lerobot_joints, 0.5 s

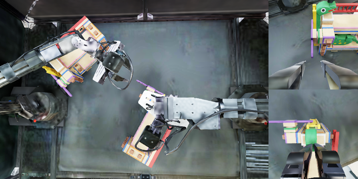R joints 0 11 -20 0 98 -60, -3 -54 251, 1 0 -100, -49 -87 0, 2. L joints 36 -4 21 -52 59 87, 113 64 217, -36 -67 -65, -87 48 -1, 27. Camera -6 5 862, 10 6 -99, 0 -100 -6
{"right_j1.pos": -0.4, "right_j2.pos": 11.2, "right_j3.pos": -19.6, "right_j4.pos": -0.3, "right_j5.pos": 97.5, "right_j6.pos": -59.8, "right_grip.pos": 4, "left_j1.pos": 36.0, "left_j2.pos": -3.7, "left_j3.pos": 20.9, "left_j4.pos": -52.3, "left_j5.pos": 58.9, "left_j6.pos": 86.5, "left_grip.pos": 45}

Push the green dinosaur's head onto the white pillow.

{"right_j1.pos": 1.0, "right_j2.pos": 12.5, "right_j3.pos": -18.8, "right_j4.pos": -0.4, "right_j5.pos": 95.5, "right_j6.pos": -58.6, "right_grip.pos": 2, "left_j1.pos": 36.0, "left_j2.pos": -3.7, "left_j3.pos": 20.9, "left_j4.pos": -52.3, "left_j5.pos": 58.9, "left_j6.pos": 86.5, "left_grip.pos": 46}
